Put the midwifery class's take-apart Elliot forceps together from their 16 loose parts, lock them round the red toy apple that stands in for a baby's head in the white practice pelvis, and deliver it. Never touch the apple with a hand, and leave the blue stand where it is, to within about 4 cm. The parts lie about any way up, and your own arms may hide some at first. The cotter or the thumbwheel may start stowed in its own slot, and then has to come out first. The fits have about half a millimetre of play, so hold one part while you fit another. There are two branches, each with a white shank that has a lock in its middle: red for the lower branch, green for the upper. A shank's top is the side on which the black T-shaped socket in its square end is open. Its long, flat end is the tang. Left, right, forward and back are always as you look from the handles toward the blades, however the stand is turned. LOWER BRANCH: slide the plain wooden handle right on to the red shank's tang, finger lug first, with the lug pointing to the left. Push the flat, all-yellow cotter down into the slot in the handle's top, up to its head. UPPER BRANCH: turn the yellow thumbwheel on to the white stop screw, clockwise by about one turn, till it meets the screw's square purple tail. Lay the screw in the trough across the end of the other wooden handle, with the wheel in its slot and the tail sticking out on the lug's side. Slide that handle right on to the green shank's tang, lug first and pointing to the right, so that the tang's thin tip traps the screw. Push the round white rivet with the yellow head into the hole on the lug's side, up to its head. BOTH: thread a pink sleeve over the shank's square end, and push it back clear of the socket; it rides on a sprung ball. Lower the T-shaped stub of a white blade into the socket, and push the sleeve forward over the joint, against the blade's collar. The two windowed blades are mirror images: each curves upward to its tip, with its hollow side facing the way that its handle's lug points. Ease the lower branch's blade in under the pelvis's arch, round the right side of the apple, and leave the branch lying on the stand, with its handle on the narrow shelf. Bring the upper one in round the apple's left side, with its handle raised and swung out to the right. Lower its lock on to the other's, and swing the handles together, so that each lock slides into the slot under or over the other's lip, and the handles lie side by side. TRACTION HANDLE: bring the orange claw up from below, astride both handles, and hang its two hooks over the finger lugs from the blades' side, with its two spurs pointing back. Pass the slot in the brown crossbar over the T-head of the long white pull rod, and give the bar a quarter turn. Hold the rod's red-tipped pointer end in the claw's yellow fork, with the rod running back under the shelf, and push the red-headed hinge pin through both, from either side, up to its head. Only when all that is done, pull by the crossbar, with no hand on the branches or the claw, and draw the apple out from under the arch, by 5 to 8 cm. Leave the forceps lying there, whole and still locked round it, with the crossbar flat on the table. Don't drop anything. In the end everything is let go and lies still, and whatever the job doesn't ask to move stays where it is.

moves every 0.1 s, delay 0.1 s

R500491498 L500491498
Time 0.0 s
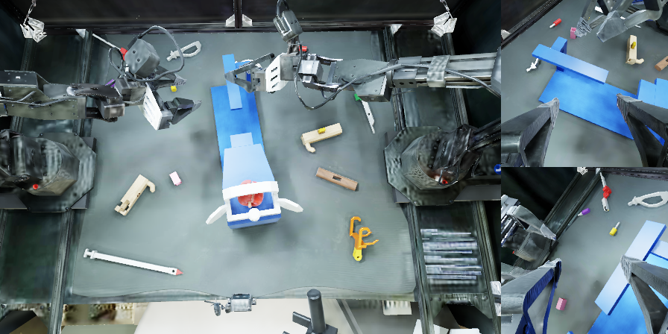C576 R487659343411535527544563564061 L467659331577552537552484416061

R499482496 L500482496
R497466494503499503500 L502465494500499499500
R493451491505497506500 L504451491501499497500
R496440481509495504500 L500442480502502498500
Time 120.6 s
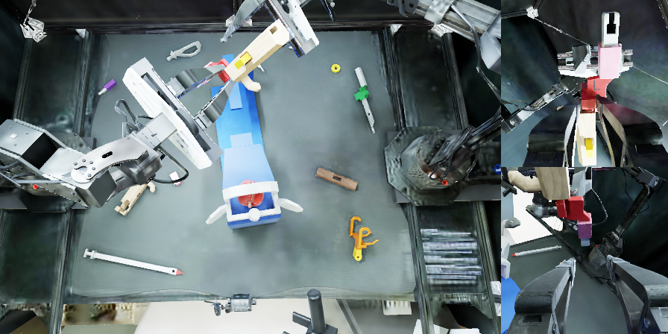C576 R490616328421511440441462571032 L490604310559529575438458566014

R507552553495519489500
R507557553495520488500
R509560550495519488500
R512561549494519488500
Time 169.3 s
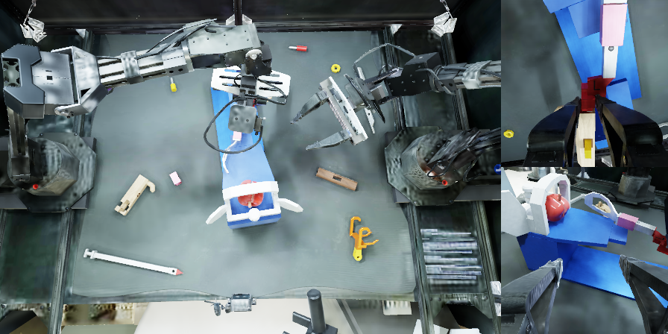C576 R523666309413520456454494588058 L498671329501600499401501514014

R500509500497501497500 L500496498
R500509499497501497500 L501495498
R500509499497500496500 L500495498
R500510499496500496500 L500496498
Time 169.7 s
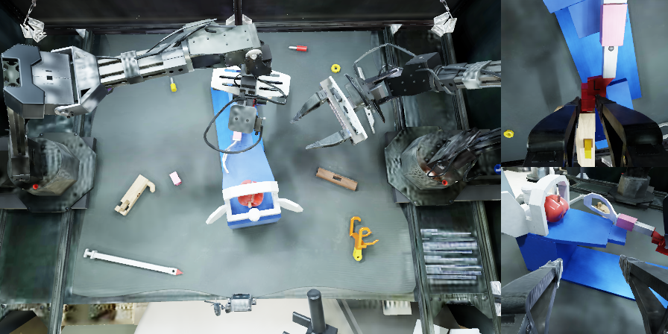C576 R523666309412520456454494589058 L498671329501600499401501514014

R501510498497500496500 L501497497
R500510499497500496500 L500496498
R500509499496500497500 L500496498
R500509499497500497500 L501495498
R500509499497500497500 L501495497
R500514499496500496500 L502494499500502500490
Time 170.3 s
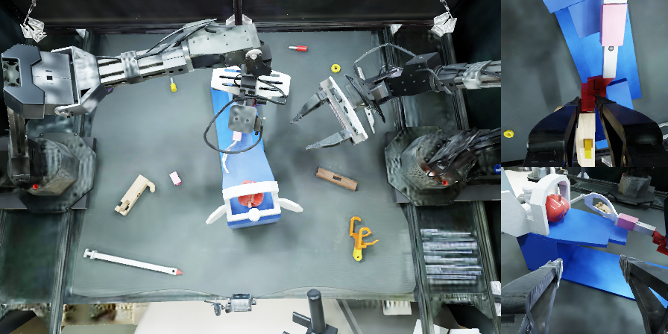C576 R523666309413520456454493588058 L498671329501600499401501514014

R500519499496501496500 L503494499
R500518499497501496500 L504494500
R501513498497500497500 L504498499
R501511497496500497500 L502502499
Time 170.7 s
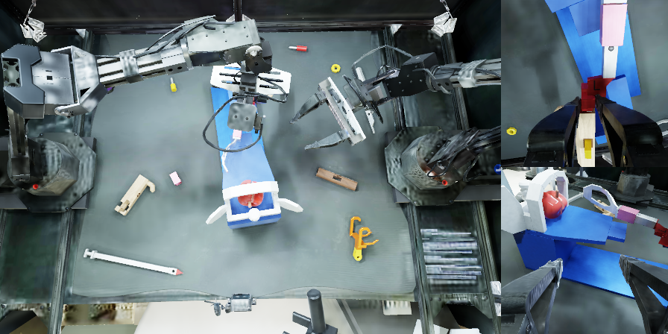C576 R523668309412520456454493589058 L498669329501600499401501514014

R501510497496500496500 L502504498
R501511497496500496500 L502504498
R501510498497500496500 L501505499
R502510496496500496500 L501504498
R502511497496500496500 L501504498
R502510497496500496500 L501503498
R501510497496500496500 L501504498
R501510497496500496500 L501504498
R501510497496500496500 L501504498
R501510497496500497500 L501504498
R502510497496500496500 L501504498
R502510497496500496500 L501504498
R501511497497500496500 L500503499
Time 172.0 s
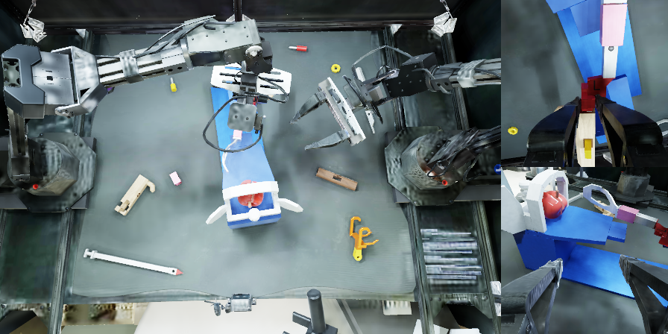C576 R523668309412520456454493589058 L499669329501600499401501515014

R501511497496500496500 L500502501
R501510498496500496500
R501510498496500496500 L501502500
R502510497496500496500 L500502501
R501510497496500496500
R502510497496500496500
R501510497496500496500
R501510497496500496500 L500503502
R501510497496500496500 L501505503
R502510497496500496500 L501505502
R501510497496500496500 L501503502
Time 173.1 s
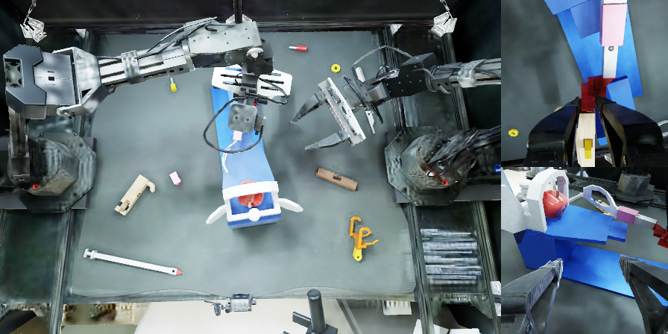C576 R523668309412520456454493589058 L499670329501600499401501516014

R501510497496500496500 L500501501
R501510497497500497500 L499497500
R502510497497500496500 L500497500
R502510497496500496500 L500497501
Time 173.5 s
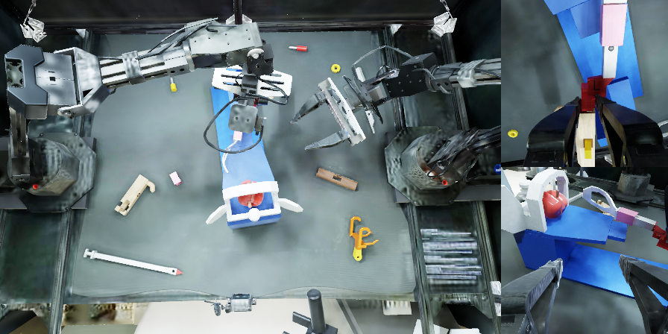C576 R523668309412520456454493589058 L499670329500600499401501516014

R501510498496500496500 L500498500
R501510498496500496500 L500498501
R502511497496500496500 L501498501
R501511497496500496500
R501510497496500496500 L500497501
R501510498496500496500 L501497501
R501511498496500496500 L500498501
R501511497496500496500 L501498501
R501511497496500496500
R501511497496500496500 L501497500
R501510497496500496500 L501497500
R501509498496500496500 L499497495501498499490
R500508499497500497500 L497497490501496499490
R501508499496500497500 L496496484501495499490
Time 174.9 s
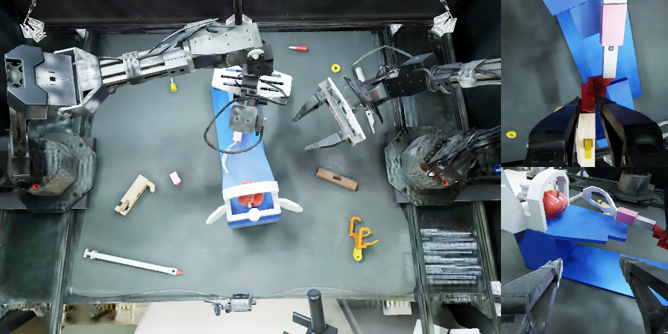C576 R523668309413520456454494589058 L498672328499600499401499514014

R500508498497500497500 L495491482501495498490
R500509499497501497500 L496490488500496498490
R500509499497501496500 L497490495
R500509499497500496500 L498491500
